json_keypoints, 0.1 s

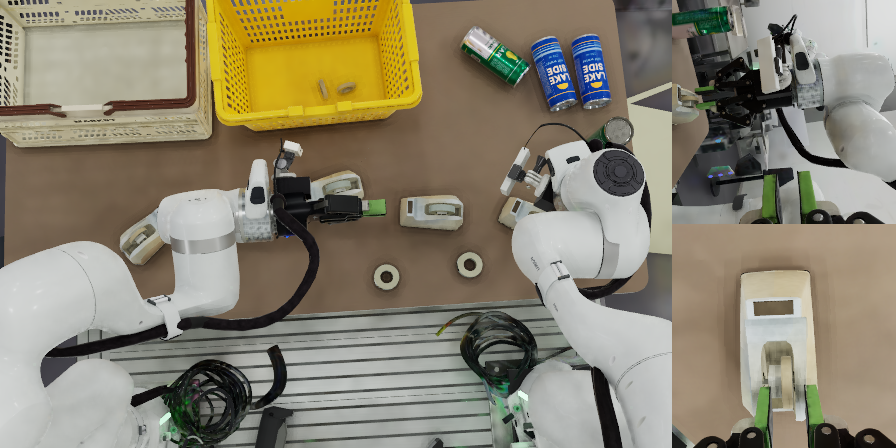R 327 -394 72, 0 -1 -100, 86 -51 0, 24. L 337 -73 217, 0 -100 0, -1 0 100, 13. Camera 112 1 1420, 17 0 -99, -6 -100 -1
{"right": {"points": [327.1, -393.3, 192.2, 307.6, -382.8, 72.2, 345.7, -405.4, 72.3]}, "left": {"points": [336.9, 46.9, 216.5, 336.5, -73.1, 233.5, 336.7, -73.2, 200.1]}}

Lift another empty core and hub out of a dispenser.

{"right": {"points": [328.4, -391.2, 187.6, 309.2, -380.4, 67.7, 346.7, -402.5, 67.6]}, "left": {"points": [336.7, 46.7, 216.5, 336.3, -73.2, 233.5, 336.5, -73.3, 200.0]}}
